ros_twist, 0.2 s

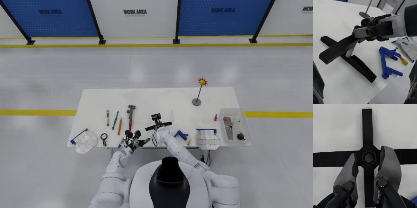R 513 50 112, 69 19 -70, 27 -96 0, 30. L 416 149 149, 74 -67 3, -62 -65 44, 119. Camera -94 26 1335, 55 3 -84, 2 -100 -3

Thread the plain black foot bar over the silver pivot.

right_twist: {linear: {x: 0.002, y: 0.004, z: -0.010}, angular: {x: 0.00, y: -0.03, z: -0.01}}
right_gripper: {position: 0.000}
left_twist: {linear: {x: 0.000, y: 0.000, z: 0.000}, angular: {x: 0.00, y: 0.00, z: 0.00}}
left_gripper: {position: 0.119}
